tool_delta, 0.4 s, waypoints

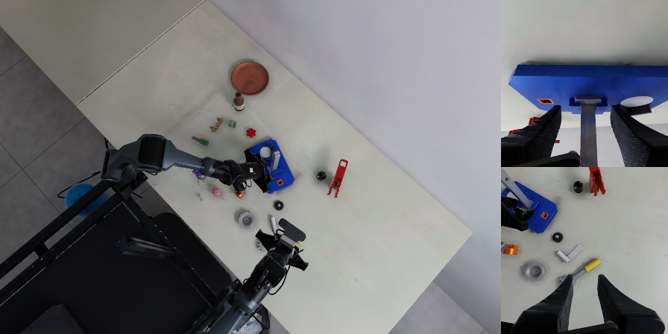R 103 1117 83, 27 89 38, 81 0 -58, 29. L 59 1295 352, 59 77 26, -41 0 91, 60. Camera 1337, 0 96 27, 100 0 0

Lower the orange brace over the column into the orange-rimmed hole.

R500500499499501499499 L500500471500500500501
